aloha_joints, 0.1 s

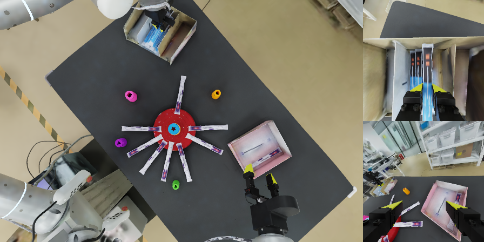R joints 29 -26 -25 122 -14 89 -3, 704 -264 201, 56 53 -64, 37 -85 -37, 85. L joints -8 -60 32 52 19 24 -18, 801 364 58, 1 0 -100, 33 -94 0, 16. Camera 601 -7 845, 3 4 -100, 77 -64 0
[-0.135, -1.055, 0.556, 0.906, 0.332, 0.411, -0.320, 0.19, 0.499, -0.454, -0.434, 2.122, -0.252, 1.546, -0.050, 1.00]

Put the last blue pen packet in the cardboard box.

[-0.116, -1.070, 0.554, 0.918, 0.335, 0.437, -0.324, 0.00, 0.499, -0.454, -0.434, 2.122, -0.252, 1.546, -0.050, 1.00]
